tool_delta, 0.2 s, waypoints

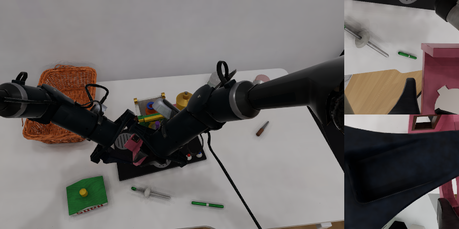R -71 514 260, -62 78 -6, 76 59 -27, 10. L -89 531 296, 69 72 -6, 63 -56 54, 68. Camera 695, 0 80 60, 100 0 0

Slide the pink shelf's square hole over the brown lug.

R500500500500500500490 L502504507499501501501
